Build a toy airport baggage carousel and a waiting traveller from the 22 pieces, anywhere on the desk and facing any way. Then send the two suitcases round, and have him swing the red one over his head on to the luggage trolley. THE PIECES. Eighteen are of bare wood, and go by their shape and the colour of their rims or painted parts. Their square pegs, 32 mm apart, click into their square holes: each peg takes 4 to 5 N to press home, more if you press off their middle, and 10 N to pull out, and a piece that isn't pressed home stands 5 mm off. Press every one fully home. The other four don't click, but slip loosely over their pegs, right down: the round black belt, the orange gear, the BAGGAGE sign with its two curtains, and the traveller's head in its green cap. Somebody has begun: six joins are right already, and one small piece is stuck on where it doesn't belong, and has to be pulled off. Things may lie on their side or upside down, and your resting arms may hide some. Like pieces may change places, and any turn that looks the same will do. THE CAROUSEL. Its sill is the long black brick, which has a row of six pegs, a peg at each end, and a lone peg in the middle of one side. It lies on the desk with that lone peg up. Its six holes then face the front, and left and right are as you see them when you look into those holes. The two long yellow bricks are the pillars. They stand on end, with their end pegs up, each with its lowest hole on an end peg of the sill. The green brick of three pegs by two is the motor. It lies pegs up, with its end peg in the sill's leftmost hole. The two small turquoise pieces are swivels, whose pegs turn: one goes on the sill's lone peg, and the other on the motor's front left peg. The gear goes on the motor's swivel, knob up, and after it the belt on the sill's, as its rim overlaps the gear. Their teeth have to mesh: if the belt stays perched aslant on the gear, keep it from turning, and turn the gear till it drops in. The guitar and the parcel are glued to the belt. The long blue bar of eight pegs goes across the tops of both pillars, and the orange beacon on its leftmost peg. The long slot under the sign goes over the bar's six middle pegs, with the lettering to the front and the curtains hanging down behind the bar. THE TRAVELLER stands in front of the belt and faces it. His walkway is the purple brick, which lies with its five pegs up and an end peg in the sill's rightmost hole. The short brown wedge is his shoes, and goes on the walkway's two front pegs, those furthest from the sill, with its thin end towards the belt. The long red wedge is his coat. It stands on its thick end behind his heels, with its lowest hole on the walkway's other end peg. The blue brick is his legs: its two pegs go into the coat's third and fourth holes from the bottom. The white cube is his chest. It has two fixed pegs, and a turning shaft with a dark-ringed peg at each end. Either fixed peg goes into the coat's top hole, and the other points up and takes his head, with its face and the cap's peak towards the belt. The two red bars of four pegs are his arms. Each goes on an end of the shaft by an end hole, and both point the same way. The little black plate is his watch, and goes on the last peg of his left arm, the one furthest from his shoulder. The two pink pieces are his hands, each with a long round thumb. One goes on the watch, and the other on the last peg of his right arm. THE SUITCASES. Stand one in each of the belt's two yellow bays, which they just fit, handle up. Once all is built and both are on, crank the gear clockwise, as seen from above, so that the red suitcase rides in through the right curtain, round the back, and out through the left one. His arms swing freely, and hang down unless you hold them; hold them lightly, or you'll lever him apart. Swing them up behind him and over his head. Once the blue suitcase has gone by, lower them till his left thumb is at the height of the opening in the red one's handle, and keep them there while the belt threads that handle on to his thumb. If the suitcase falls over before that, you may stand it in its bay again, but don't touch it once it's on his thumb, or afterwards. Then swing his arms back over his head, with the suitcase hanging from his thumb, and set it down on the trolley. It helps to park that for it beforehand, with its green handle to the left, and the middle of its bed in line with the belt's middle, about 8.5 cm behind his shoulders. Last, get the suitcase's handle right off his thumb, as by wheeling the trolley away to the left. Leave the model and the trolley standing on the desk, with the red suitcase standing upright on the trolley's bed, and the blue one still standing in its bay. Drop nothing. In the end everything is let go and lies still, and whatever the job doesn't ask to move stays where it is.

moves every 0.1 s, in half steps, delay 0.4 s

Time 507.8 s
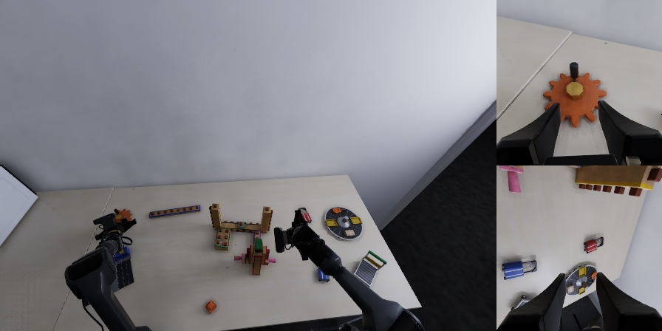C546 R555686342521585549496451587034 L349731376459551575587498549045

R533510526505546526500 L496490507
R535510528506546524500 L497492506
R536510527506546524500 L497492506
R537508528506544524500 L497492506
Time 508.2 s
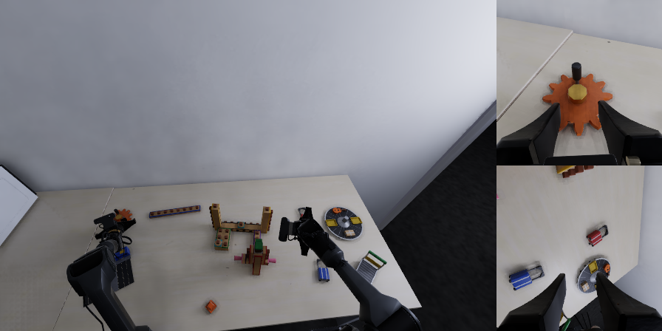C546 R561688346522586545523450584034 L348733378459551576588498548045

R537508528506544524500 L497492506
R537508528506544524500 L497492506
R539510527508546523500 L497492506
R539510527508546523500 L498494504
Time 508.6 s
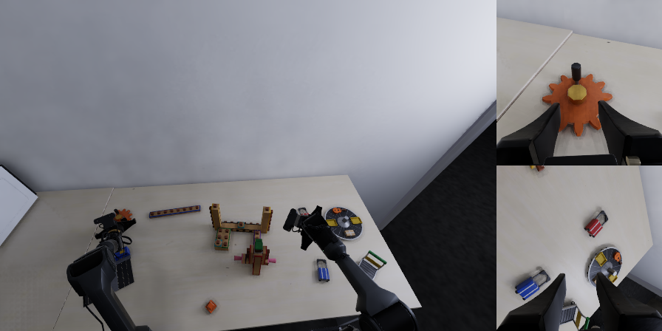C546 R567691349524588541548452574034 L347733378459551576588498548045

R540510528509546524500 L498496504
R543508528511546523500 L500496503
R543508528511546523500
R544510530509546521500
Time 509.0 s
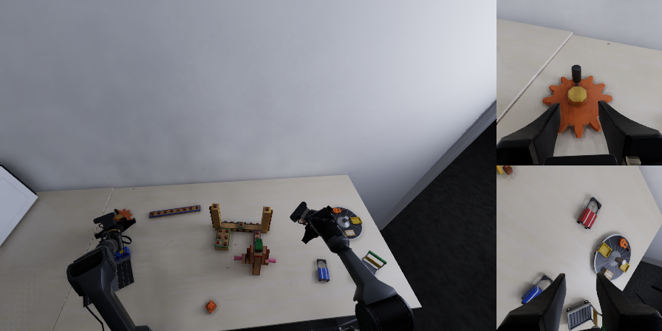C546 R574693353525589538569456558034 L347732378459550576588498548045

R544510530509546521500
R547512530509546521500
R550512530512546522500
R551512531512546522500
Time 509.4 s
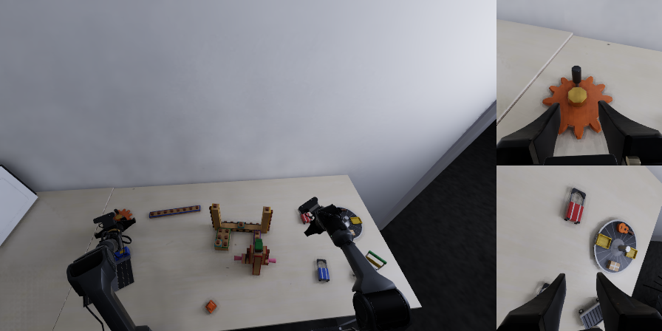C546 R581696356525590535585462537034 L347732378459550576588498548045

R553512533512546522500
R554514534512546519500
R556516536512546519500
R558518539512546519500
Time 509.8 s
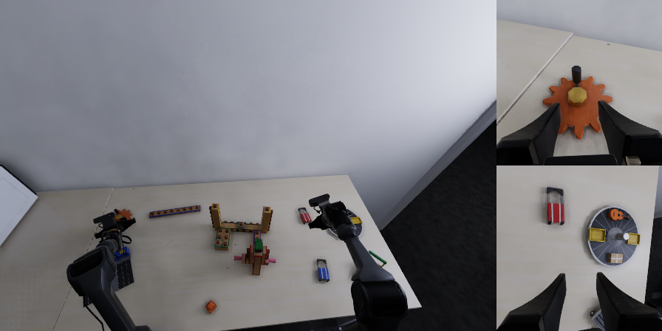C546 R590699360525591532594470513034 L347732378459550576588498548045

R561520541514546520500
R565524546515546519500
R568528549515544519500
R548518537512532513500
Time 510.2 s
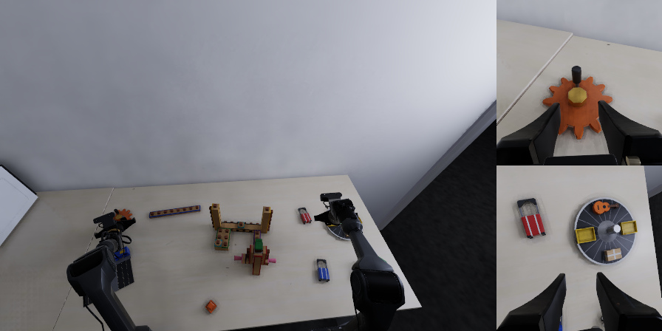C546 R599703365525592530597478488034 L347732378459550576588498548045

R544516532511528512500
R543516531511526512500
R544516532511526512500
R535512525508522509500
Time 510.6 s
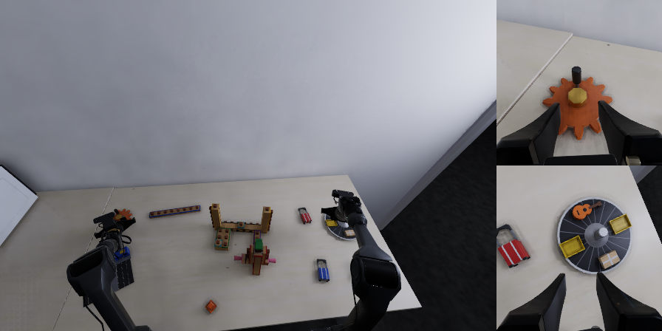C546 R609709371524593529593487465034 L347732378459550576588498548045

R529508519507518507500
R525506518508516506500
R526506516508514506500
R524504516508512506500
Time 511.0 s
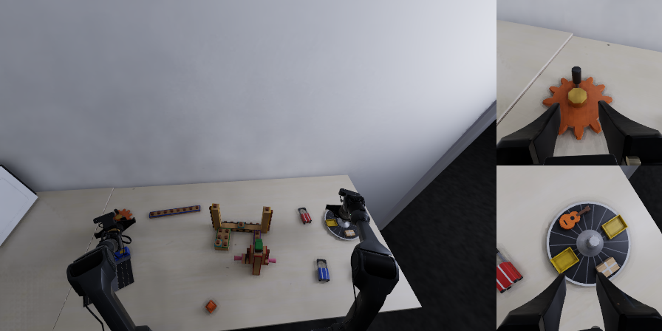C546 R615712374524593529588492453034 L347732378459550576588498548045

R522502515507512504500
R519500515507512504500
R518500513507510504500
R519500512507510504500
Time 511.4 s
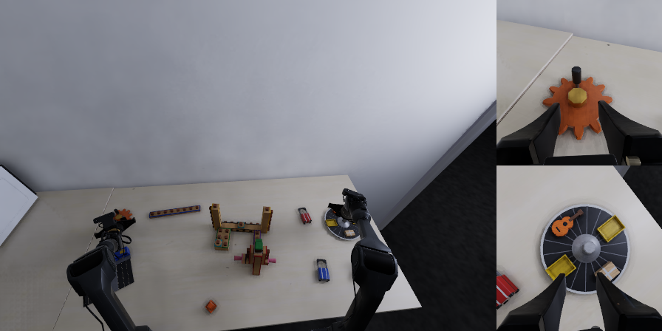C546 R618715376524593528585494447034 L347732378459550576588498548045

R515498510507508504500
R511494509506506503500
R508492509506504503500
R507490507506504503500
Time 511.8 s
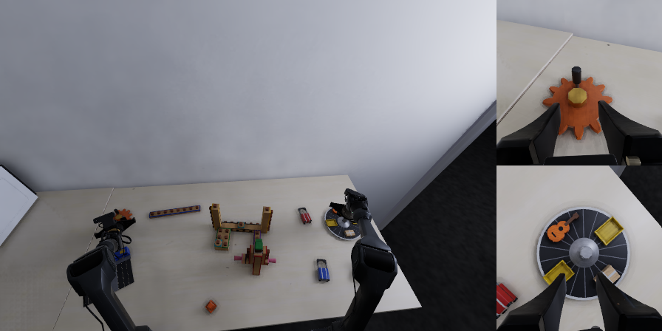C546 R620716377524593528582496443034 L347732378459550576588498548045

R507492507
R507492507
R507492507
R505492506
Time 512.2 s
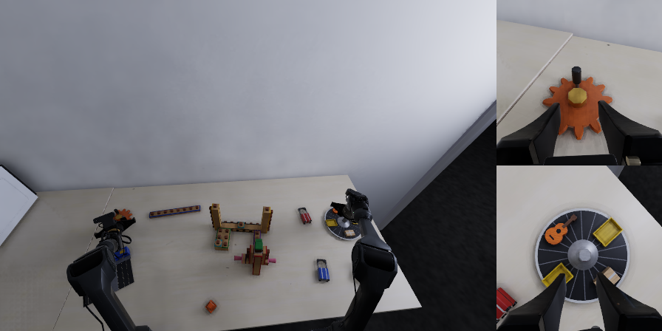C546 R620717377524593528581497442034 L347732378459550576588498548045

R505492506
R505492506
R505492506
R507492504
R505492506
R505494506
R504494504
R504494504
R504494504
R504494504
R504494504
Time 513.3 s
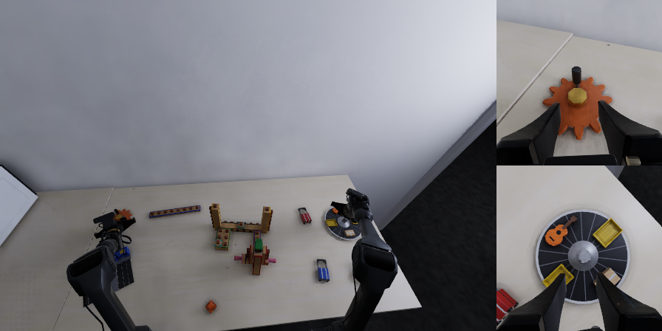C546 R621716378523593529581498441034 L347732378459550576588498548045

R504496504
R504496504
R503496503
R503496503
R503496503
R503496503
R511506506501504501500
R518514510503508503500
R521518511503508503500
R520518509503508503500
R514512506503506503500
R510510507
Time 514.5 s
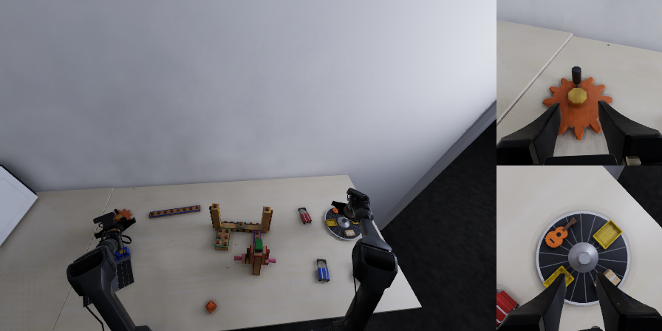C546 R622717378523593529580499440034 L347732378459550576588498548045

R507512507
R505514509
R507514507
R505508506
